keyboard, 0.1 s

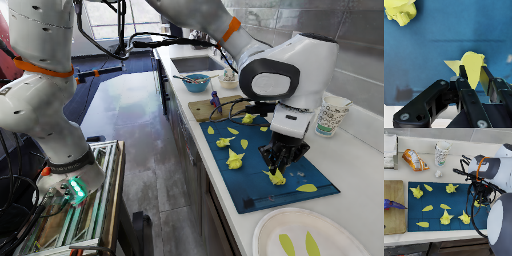R 228 404 383, -1 100 0, 99 1 16, 24. Camera 451, -2 55 83, 100 4 0

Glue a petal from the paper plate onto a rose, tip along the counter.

> x24
